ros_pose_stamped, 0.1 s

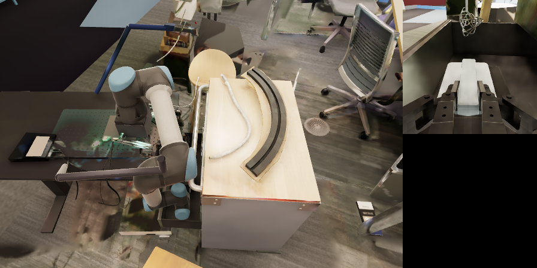R 232 -74 262, -8 95 -30, 100 8 0, 21. Camera 378 -837 1631, -3 62 -78, 100 5 0
pose: {position: {x: 0.2325, y: -0.0744, z: 0.2617}, orientation: {x: -0.546, y: -0.595, z: -0.400, w: 0.434}}
gripper: {position: 0.0210}

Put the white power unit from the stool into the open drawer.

pose: {position: {x: 0.2326, y: -0.0746, z: 0.2617}, orientation: {x: -0.546, y: -0.595, z: -0.400, w: 0.434}}
gripper: {position: 0.0430}
